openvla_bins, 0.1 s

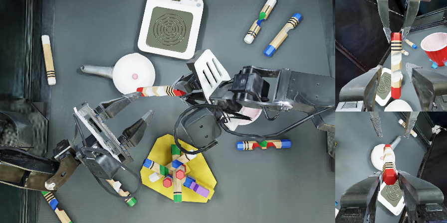R 23 -41 613, -68 -3 73, -48 -74 -48, 22. L -48 -12 626, 80 -60 11, 51 75 42, 35. Camera 863, -6 -7 -100

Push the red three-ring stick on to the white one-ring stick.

135 132 129 122 128 133 0 132 131 120 129 139 138 148
